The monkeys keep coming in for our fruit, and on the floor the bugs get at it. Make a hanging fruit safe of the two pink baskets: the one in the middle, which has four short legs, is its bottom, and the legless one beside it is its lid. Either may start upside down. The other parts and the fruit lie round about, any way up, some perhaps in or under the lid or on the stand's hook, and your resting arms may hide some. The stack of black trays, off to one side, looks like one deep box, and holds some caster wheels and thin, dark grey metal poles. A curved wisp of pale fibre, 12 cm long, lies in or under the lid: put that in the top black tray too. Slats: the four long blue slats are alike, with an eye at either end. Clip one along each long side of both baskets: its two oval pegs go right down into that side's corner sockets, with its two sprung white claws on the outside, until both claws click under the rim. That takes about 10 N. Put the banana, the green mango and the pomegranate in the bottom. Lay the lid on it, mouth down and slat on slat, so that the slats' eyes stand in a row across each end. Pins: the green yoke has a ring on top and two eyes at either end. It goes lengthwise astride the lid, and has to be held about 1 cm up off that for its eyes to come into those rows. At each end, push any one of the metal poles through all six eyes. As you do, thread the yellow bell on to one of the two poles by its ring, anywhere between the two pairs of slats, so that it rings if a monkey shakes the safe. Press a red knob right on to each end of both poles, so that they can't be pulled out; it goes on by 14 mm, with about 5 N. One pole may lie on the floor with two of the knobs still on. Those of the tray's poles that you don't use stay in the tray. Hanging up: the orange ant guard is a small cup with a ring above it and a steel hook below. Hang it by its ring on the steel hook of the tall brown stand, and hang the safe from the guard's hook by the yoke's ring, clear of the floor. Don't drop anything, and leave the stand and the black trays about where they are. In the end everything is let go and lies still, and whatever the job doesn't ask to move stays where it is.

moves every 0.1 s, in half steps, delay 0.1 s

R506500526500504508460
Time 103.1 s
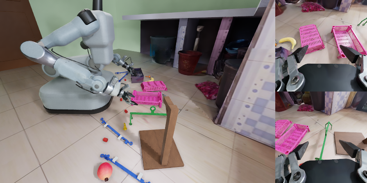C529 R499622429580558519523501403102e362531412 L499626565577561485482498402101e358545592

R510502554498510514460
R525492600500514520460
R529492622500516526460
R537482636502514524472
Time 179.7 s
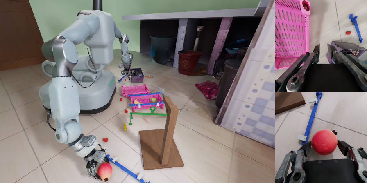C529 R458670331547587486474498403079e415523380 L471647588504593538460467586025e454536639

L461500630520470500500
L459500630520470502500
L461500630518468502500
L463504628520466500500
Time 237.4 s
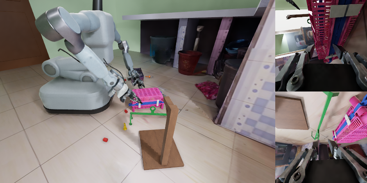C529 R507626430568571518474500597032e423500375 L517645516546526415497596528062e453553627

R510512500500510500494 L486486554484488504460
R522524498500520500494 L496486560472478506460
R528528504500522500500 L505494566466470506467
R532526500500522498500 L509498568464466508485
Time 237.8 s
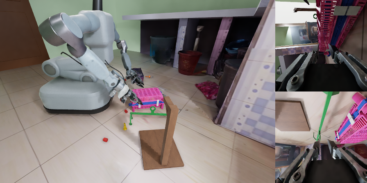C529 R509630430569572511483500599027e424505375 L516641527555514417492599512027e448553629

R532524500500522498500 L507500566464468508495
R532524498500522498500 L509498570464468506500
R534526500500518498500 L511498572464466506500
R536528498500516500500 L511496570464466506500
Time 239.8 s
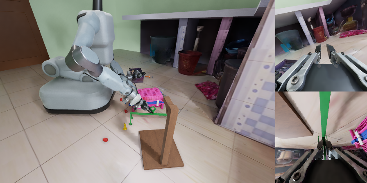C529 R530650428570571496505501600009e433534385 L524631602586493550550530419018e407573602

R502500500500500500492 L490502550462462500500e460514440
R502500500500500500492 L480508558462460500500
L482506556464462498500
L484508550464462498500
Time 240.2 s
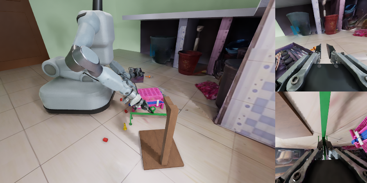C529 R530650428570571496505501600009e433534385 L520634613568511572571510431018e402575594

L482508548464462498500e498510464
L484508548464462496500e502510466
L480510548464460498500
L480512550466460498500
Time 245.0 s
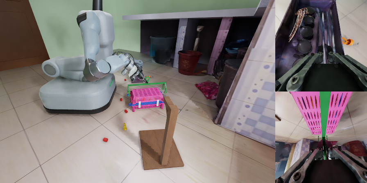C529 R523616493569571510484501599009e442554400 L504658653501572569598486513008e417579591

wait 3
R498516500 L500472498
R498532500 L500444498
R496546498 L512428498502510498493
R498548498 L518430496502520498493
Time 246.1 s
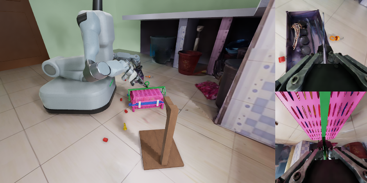C529 R523629493570571511484500599009e440556402 L509641647521573565598487483008e403573599

R500530498 L530462466504554498493
R500528498 L528472460504556500493
R500520498 L528488454504556500493
R500514498 L530492456506554500493
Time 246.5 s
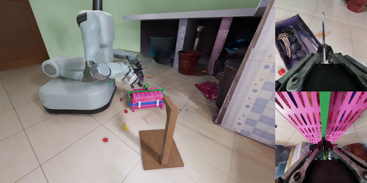C529 R522634493570571511484501599009e440557404 L516634639546571553583486446008e393564609

R500506500 L528506450506554502493
L530510450508554502493e496458548
R500500500502500500524 L528516450508554502493e504460548
R500500500502500500524 L526520452506552502493
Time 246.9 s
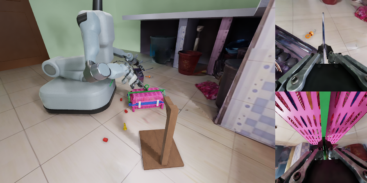C529 R522636493570571511484500599010e440558404 L523635627564569533555489417008e390554621

R500502498500500500519 L526522456508552502493
R500500500500500500505 L526522456508554502493
R498488500 L528524454506554502493
R494476498500500502500 L532522456506552500493
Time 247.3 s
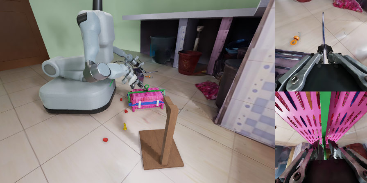C529 R522635493570571511484500599031e440557404 L529639615573568508518492402008e396546631

R518464504498498504500 L532524456508552500493
R548454510498498506500 L532524458508554502493
R566444511498498506500 L534524458506552502493
R562444511498498508500e536504518 L536526460506552500493e564512507
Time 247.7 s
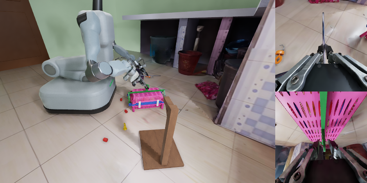C529 R527629494566574511483500599031e444557404 L535643603570569481477496403008e408543638

R558442512496496514500e546504524 L536526458506552500493
R556440512494496518500 L536524462506550500493
R558446512494496518500 L538520460506550498493
R554460514494498522500 L538522460506550498493
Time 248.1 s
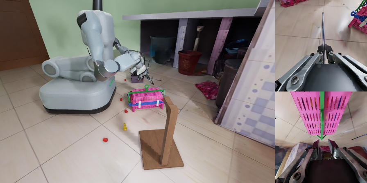C529 R536618497556582510480501598031e454556409 L540649592557570457441499419008e422546638

R552482510494500524500e596466533 L536520460504550500493
R552496512494502524500e600454529 L536518464504548500493
R554520498492504524500 L538516466504546498493
R552536498494504524500 L536514464504546498493
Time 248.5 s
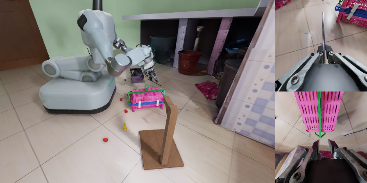C529 R544616500541591508480500598031e470552415 L544652582540571442417501444008e438551633

R552554486494506520500e558468532 L534514464504546498493
R556558482496508516500e556462528 L534514464504544498493
R544558480496506512500 L530510462504528500493
R528554488498504508500 L526504460504514500493
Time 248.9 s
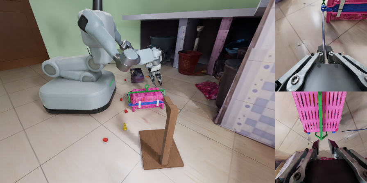C529 R555626500527596505483500598031e482547423 L549656571517572432402503479008e459555622

R514540492e524478508 L514502470502506500493
R506526494e526468498 L510500478
R508508492 L506500494
R502502496 L506498500
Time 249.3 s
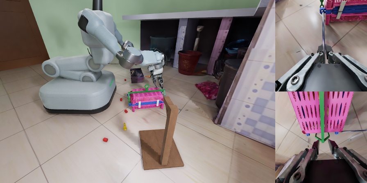C529 R557633499525597505484499599031e486544425 L551656565513572432401503484008e464555617

L506498502
L506498502
L504498502
L504498502
L504498502
L504498502
L504498502
L504498502
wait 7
R504510500 L502500498
R506520500 L502500494
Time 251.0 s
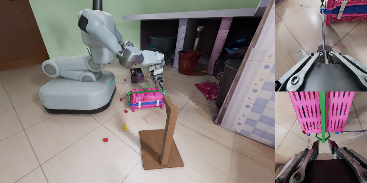C529 R558633499524597504484500599031e486543425 L552656565514572432401503484008e465555617

R506526502e518482508 L504500492
R504528502498500500500e524474510 L502502490502500500493
R510522498 L502502488
R508524500 L500500488
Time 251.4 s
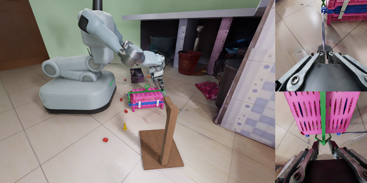C529 R559638499525597504484500599031e489540427 L553656564514573433402503483008e465555617

R504516500 L498500490
R500508500e516476504 L498500488
R500502502500500500469e518476502 L498500490
R504496498498498498469 L496502494
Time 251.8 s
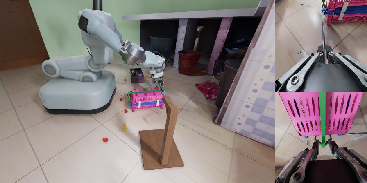C529 R560641499524597504484500599026e491539428 L553656563514573433402504483008e465555617

R500500500498500500480 L496502496
R498500502500500500490 L496502496
R498500502500500500490 L496502496
R498500502500500500490 L496502496
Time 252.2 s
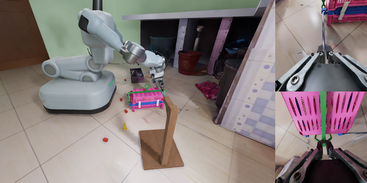C529 R560640499525597503484501599011e492537428 L553656563514573433402504483008e465555617

L498502496
hold
R498502504
R500504504
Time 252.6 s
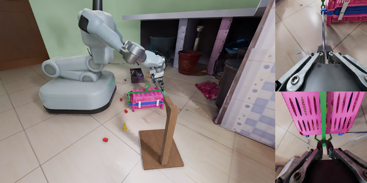C529 R560640499525597503484501599011e492537428 L553656562514573433401503483008e465556616

R500504502
Re506490500
Re506490500
hold
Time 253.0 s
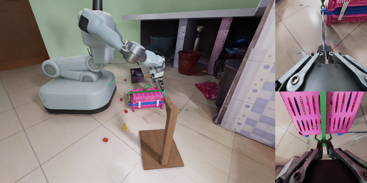C529 R560641499525597503484501599011e492537428 L553657562514573433401503483008e465556616

R498504498
R498504498
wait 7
L500500496
L500500492
L500498488
Re512480500 L500498484
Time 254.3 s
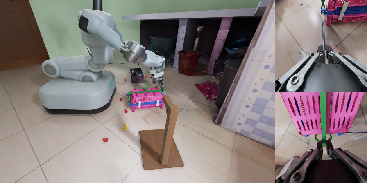C529 R560641499525597503484501599011e492536428 L553657562514573433401503483008e465556616

Re514476500 L502500484
R498502498 L502500482
L502498482
R498504498 L504498482
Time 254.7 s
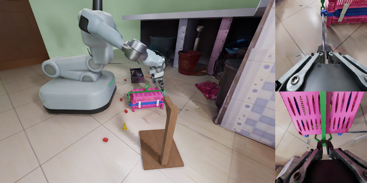C529 R560641499525597503484501599011e494533428 L553657559514573433401503483008e465556615

R498498498500498498490e506484496 L504498478
R496494498e508480492 L504498480
R496492498500500496490 L504496484
R498490502 L504498486
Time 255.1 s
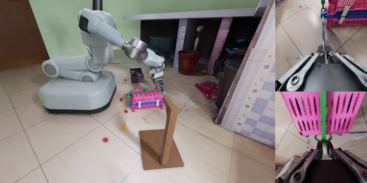C529 R560640499526597503484501599011e495531428 L554657555514573433401503483008e466557614

R498490502502498496490 L504498484
R500490502 L504498482
R500492502e504486496 L504498490
R502494502e506488500 L502496494
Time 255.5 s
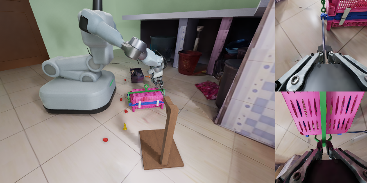C529 R559639499528596504484501599011e494531426 L554657553514573433401503483008e466557613

R502496502
R500498504
R500498504
R500498504
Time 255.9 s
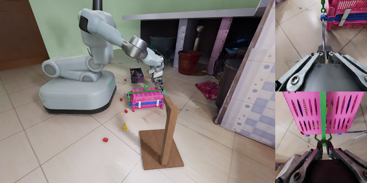C529 R559639499528596504484501599011e495529426 L554657552514573433401503483008e466557613

R500498504
hold
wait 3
R502498500500502498490 L502500496
R502498500502502496490 L502500492
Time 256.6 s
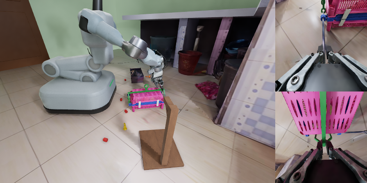C529 R559638499528596504484501599011e495529426 L555656552514573433401503483008e466557613

L502500488
R498502498 L504500486
R498502498 L504498484
R498504498 L504498486
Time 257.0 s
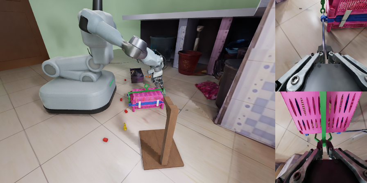C529 R560638499530595505484500599011e495529425 L555657550514573433401503483008e466558613

R498504498 L502498492
R498504496 L502498494
R498504496
R498502498
